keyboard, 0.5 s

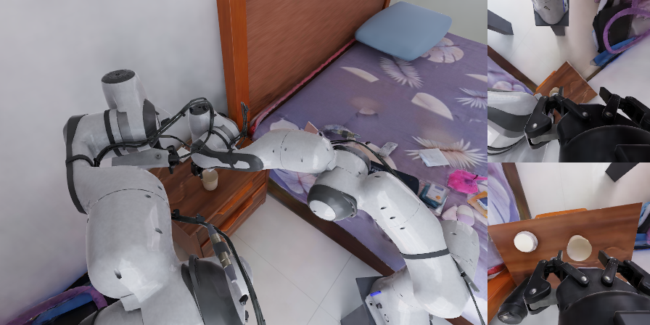R -135 957 705, 1 100 1, -77 1 -64, 89. L -261 708 516, 0 100 0, -100 0 -8, 89. Camera 1053, 0 79 62, 100 0 0

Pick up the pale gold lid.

-
